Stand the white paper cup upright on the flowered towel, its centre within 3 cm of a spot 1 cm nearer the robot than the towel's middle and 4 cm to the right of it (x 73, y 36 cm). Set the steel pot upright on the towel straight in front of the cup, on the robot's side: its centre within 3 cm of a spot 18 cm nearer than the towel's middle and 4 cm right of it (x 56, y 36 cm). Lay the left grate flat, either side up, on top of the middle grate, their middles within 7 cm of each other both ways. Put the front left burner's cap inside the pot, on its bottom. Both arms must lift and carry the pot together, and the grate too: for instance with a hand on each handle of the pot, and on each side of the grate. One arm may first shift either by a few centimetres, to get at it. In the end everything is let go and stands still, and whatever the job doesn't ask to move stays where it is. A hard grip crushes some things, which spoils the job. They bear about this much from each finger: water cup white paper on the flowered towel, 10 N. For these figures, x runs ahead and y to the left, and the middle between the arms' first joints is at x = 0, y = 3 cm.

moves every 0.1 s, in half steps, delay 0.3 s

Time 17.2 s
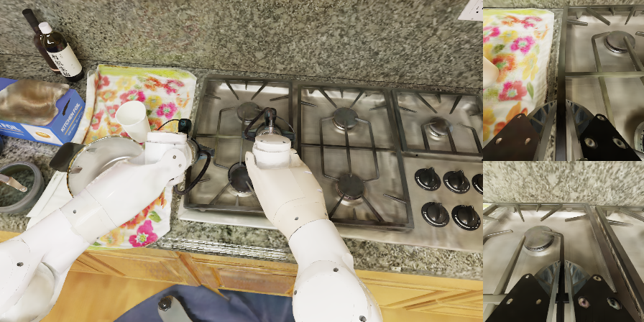C559 R517689392504564577600500496008e535619262 L463687372502582558600501495013e415621268

R552404504510502501493 L554424495
R578434491510502501493 L579452487
R607462479506504501493 L608476477
R617466480506504501493 L618480476
R617468482506502501493 L620480476
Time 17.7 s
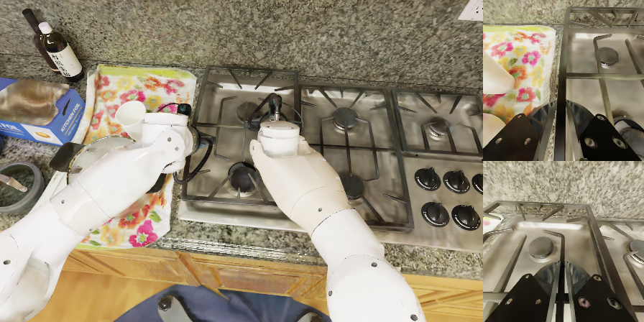C559 R523675388503564577600499496008e548608261 L469673370501582558600501497013e418616269

R615468482508502503493 L618484474
R613464484508502503493 L616484476502502498490
R613462486508502501493 L616486476
R611460486508502501493 L614484476e586504497
R609458487508502503493e560496455 L614484476e590502492
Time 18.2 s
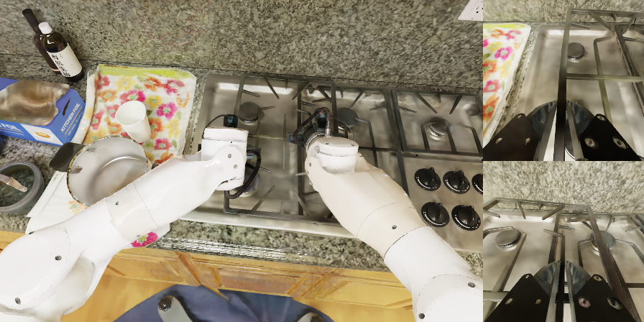C559 R549677380504565576600499495008e568603254 L494673363501582558600501496013e433616272

R609460487508502503493e554500455 L612488476
R605462489510502503493 L608488477504502498490
R580470495510502503493 L583496485
R558476503510502503493 L561504491
R525500512510500503493 L530528499
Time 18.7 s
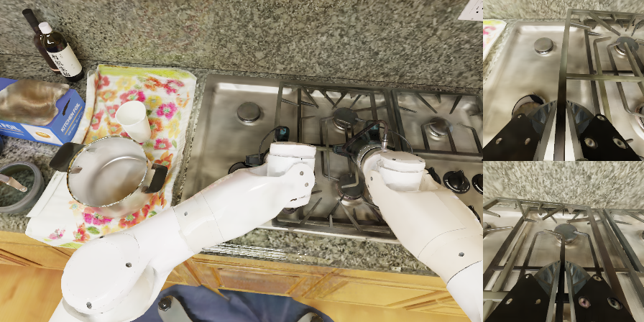C559 R579678371505565576600499495008e583603244 L525674354502582557600501495013e457617270

R509522515508500501493 L514552503
R497520516506500501493 L502550504
R493508517506500501493 L498530504
R495502510 L498508504
R498500504
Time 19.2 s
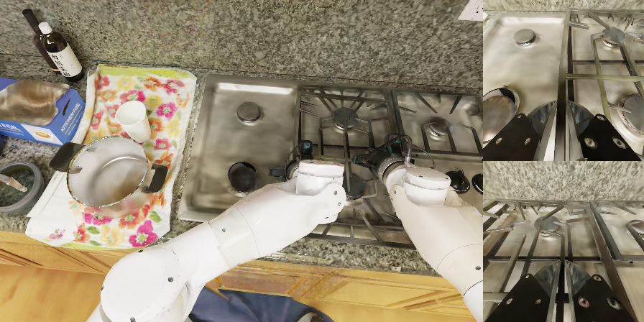C559 R588685370505563577600499494008e586606241 L534683353503581558600500494013e467619266

hold
hold
R498498502502498500514 L502498500500500500514
R498496502502498500513 L502496500500500500514
R500484498500500500510 L500472496500502500511
R504468498 L503450490
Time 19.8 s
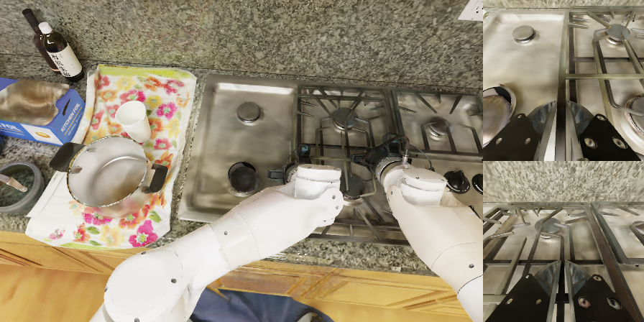C559 R587685372505562579600500494010e586607241 L533684353503581559600500495015e467620266

R509442487 L481444486496504498540
R510428475 L456452480490506499540
R520424454 L411474474484510501540
R527430437 L386490462480516502526
R532440431 L373516467478518502513
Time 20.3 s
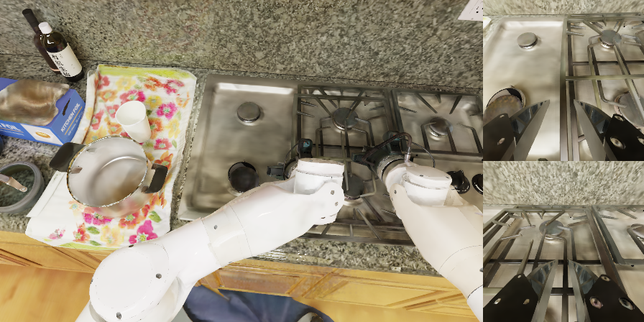C559 R586679369504563578600500495020e588604238 L531676350504582557600501492050e461618268

R531446435 L381532470478518502500e378492501
R524460452 L412542479482512502500e417484495
R519470468 L435540496488508505500
R513482485 L470524497494504503500
R510490495 L488510499
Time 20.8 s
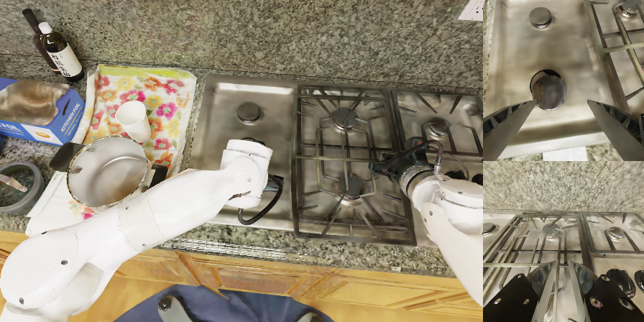C559 R590665353504562578600500495020e598598222 L502679342510591539597500476084e432617272

R506494499
R506494501
R506494501
R506494501
R504496502
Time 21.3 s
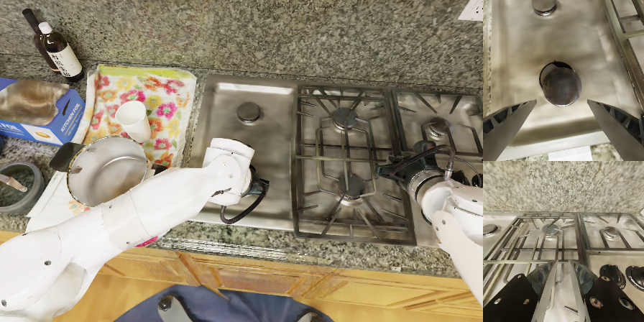C559 R591663351504562578600500494020e600598218 L499682341510592537596500474084e427617272

hold
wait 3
L500516504
L503530508
L505536516
L510530523e526496504
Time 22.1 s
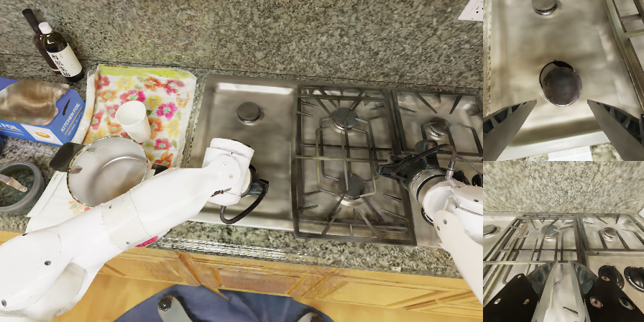C559 R592663351505562578600500494020e600598218 L499683342510592537597500474084e428617272

L508516523e524488504
L502502522
L503498514500502500482
L503498508500502500482
L506498505500500498489
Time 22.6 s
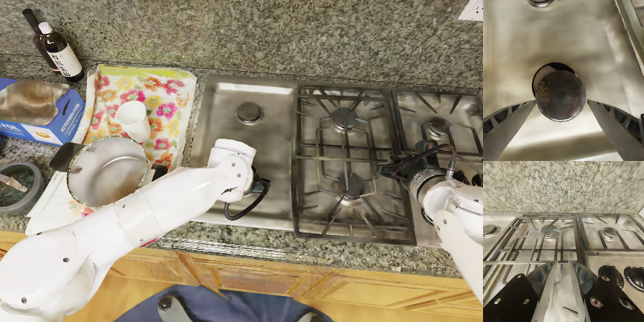C559 R592663351505562578600500494020e600598218 L500689346510593536597500474084e431618272

L508498501500500500489
L508496499502500500489
L500500500500500500490
L500500500
hold
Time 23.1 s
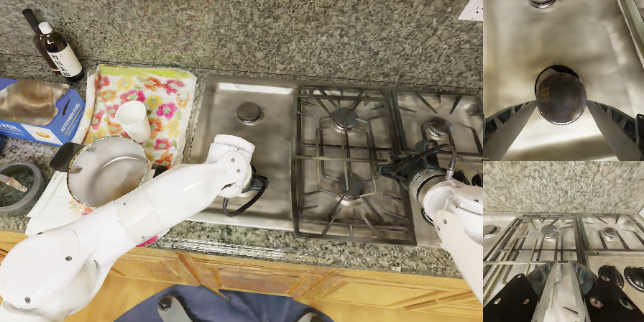C559 R592663351505562578600500494020e600598218 L499689347510593536597500474078e432617272

hold
hold
hold
L502476500
L500452500
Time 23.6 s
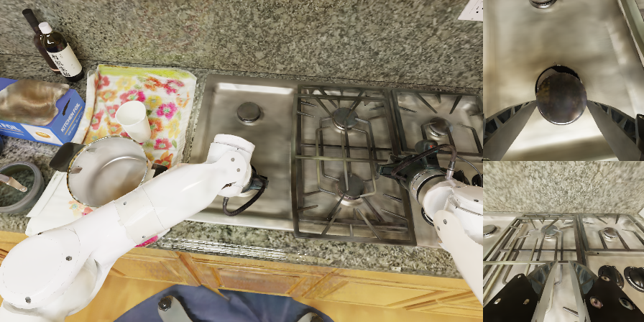C559 R592663351505562578600500494020e600598218 L499689347510593535597500474078e431616272

L474416504504496500490
L446396505504492500490
L418392509504488498490
L412398508504488498490e436430479
L396418507502488500490e431432474
L382432506502488502490
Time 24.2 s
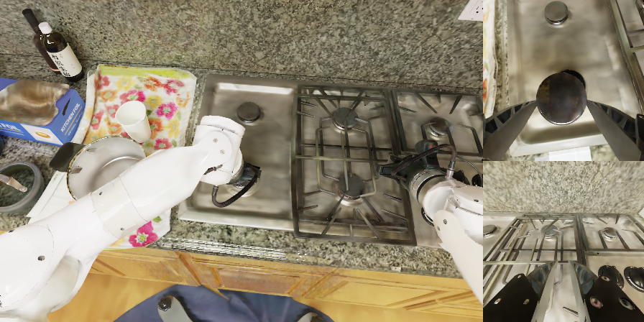C559 R592663351505562578600500494020e600598218 L489671346508593536598500478078e424609270

L370460505502488502490
L370476503502488502490
L368490501502488500490e426484456
L370494501502488500490e430486454
L362496502500488502490
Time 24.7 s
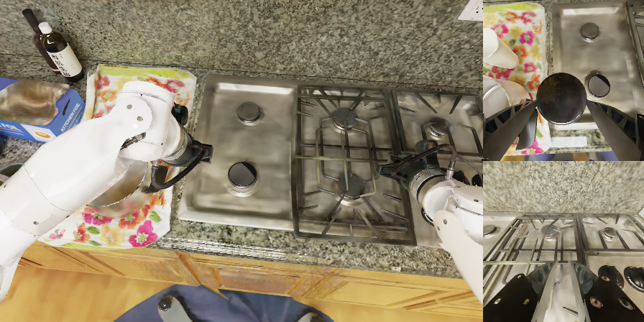C559 R592663351505562578600500494020e600598218 L460657347504593537599500488078e406599263

L368498501500488500490
L378502503502488500490
L390506501502488500490
L432542502500492500490e474514476
L464574503e481522486
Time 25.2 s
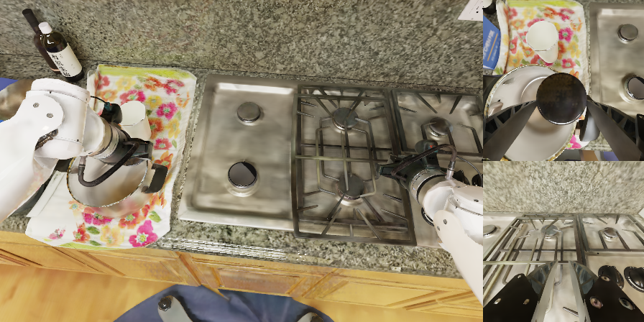C559 R592663351505562578600500494020e600598218 L427657347500593538600500498078e392600253

L488612495
L494626495
L499614494
L497592494
L498558498
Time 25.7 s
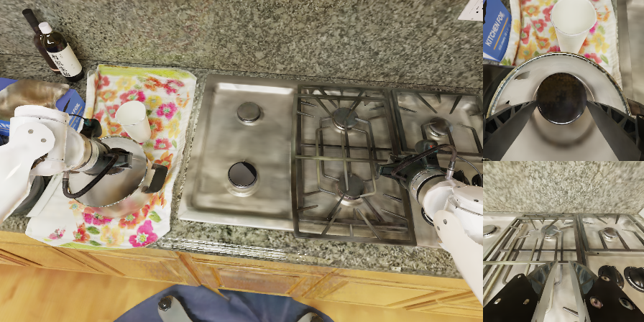C559 R592663351505562578600500494020e600598218 L418677348499592538600500502078e386606249

L496536496
L498512502
L498504500
L498504498
L498504498
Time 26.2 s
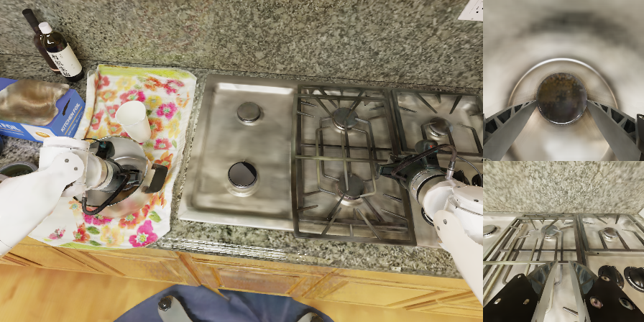C559 R592663351505562578600500494020e600598218 L418690348500593538600500501078e386612250

L498504498
L498504498
L498504498
hold
L498502498500500500514
L498500498500500500508
L500480498500500500506
L502460498
L500418504
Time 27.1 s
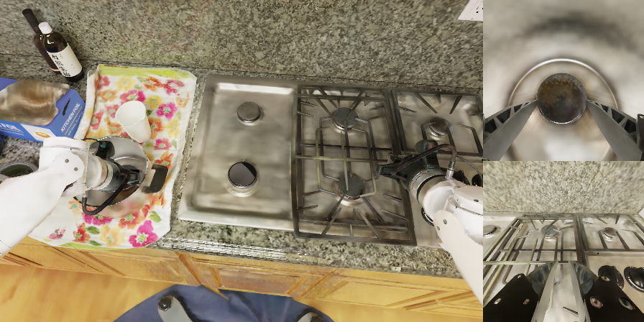C559 R592663351505562578600500494020e600598218 L417690348499592538600500501081e386611250

L501390506
L503372506
L502374502
L500390478
L496410454e479452462
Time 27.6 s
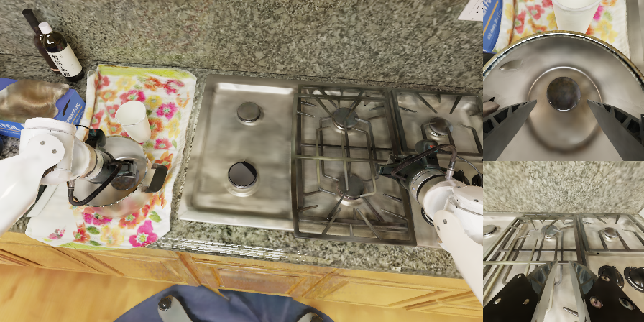C559 R592663351505562578600500494020e600598218 L417672346499593536600500501084e385605248

L494440450e476462458
L493458460
L496482478
L497492494
hold
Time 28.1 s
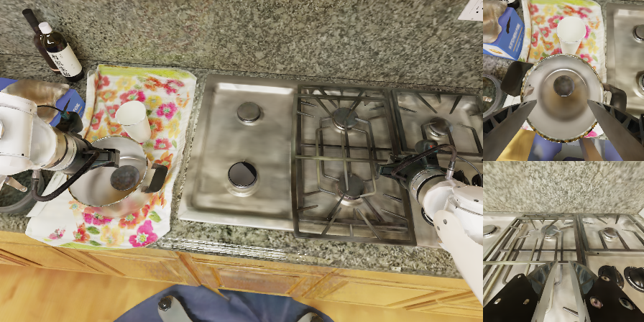C559 R592663351505562578600500494020e600598218 L417652337499593537600500501084e383596242

hold
hold
hold
hold
hold
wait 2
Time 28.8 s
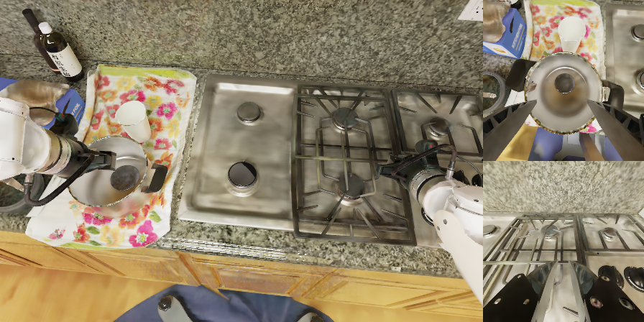C559 R592663351505562578600500494020e600598218 L416651336499593538600500501084e382595241

hold
hold
hold
hold
hold
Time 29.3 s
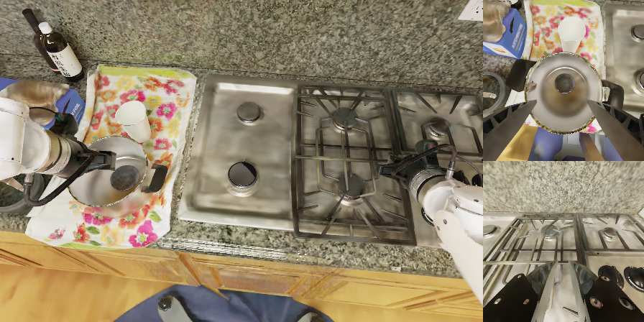C559 R592663351505562578600500494020e600598218 L416651336499593538600500501084e382595241

hold
hold
hold
hold
hold
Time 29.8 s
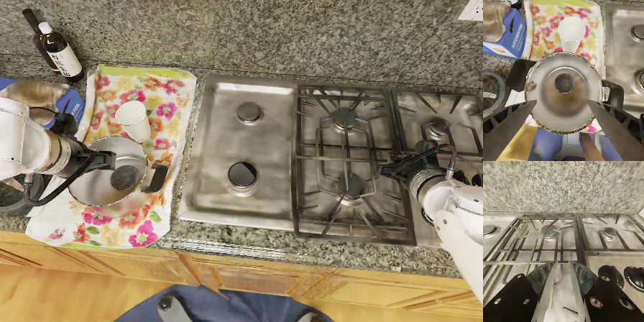C559 R592663351505562578600500494020e600598218 L416651336499593538600500501084e382595241

done
